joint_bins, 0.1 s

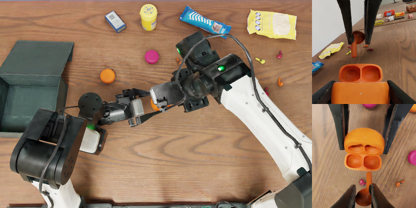R joints 30 95 84 -60 -12 -78, 304 -29 187, 16 34 -93, 92 30 26, 16. L joints -14 110 26 83 62 15, 299 20 146, 23 -97 -1, -94 -22 -25, 49. Camera 31 31 906, 33 -1 -94, -1 -100 1

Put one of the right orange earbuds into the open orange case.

128 128 128 128 128 128 30 128 128 128 128 128 128 106
